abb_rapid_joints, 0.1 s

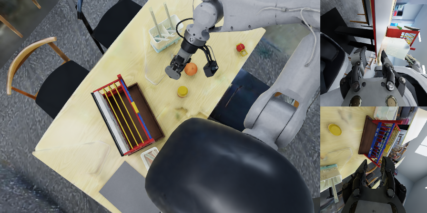R joints 81 -30 -95 -113 -117 7 -53, 316 -249 299, -1 67 -74, -2 74 67, 40. L joints 123 -56 -30 -73 12 -53 59, 13 191 2, 91 -26 -34, 32 -9 94, 38. Camera 196 -3 1179, 10 -13 -99, -80 -60 0
T_ROB_R: MoveAbsJ [81.4,-29.8,-95.1,-112.8,-116.5,6.8,-53.4], vmax, fine, tool0;
T_ROB_R: g_MoveTo 40.0;
T_ROB_L: MoveAbsJ [123.3,-55.9,-30.4,-73.5,12.3,-53.1,59.4], vmax, fine, tool0;
T_ROB_L: g_MoveTo 38.1;

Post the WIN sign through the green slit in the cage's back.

T_ROB_R: g_MoveTo 39.7;
T_ROB_L: MoveAbsJ [121.9,-55.1,-30.1,-75.4,9.9,-51.5,57.6], vmax, fine, tool0;
T_ROB_L: g_MoveTo 38.4;
